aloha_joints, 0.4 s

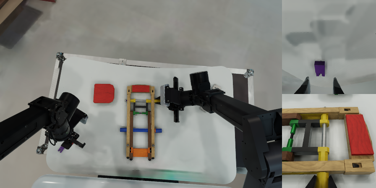R joints 15 132 70 -6 -53 -67, 370 -58 15, -3 83 -56, 100 4 0, 14. L joints -12 105 50 -54 -8 13, 192 281 44, -33 18 -93, -44 -90 -1, 26. Camera 226 3 759, 22 1 -98, 7 -100 0
[-0.211, 1.824, 0.874, -0.945, -0.132, 0.222, 0.30, 0.262, 2.304, 1.220, -0.102, -0.928, -1.169, 0.16]

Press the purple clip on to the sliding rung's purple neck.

[-0.202, 1.805, 0.851, -0.931, -0.149, 0.292, 0.30, 0.262, 2.304, 1.220, -0.102, -0.928, -1.169, 0.00]
